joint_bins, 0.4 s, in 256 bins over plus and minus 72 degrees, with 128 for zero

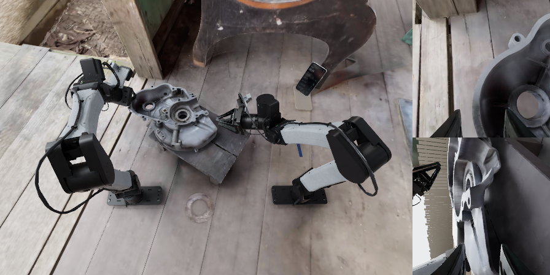R joints 33 83 30 29 -40 68, 249 -16 150, 23 92 -31, 4 -32 -95, 31. L joints 14 76 61 -40 20 26, 348 336 186, 61 -21 -77, -33 -95 0, 36. Camera -198 40 850, 47 0 -88, 0 -100 0

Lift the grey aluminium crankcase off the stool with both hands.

133 143 132 144 128 132 82 128 132 122 138 128 128 93
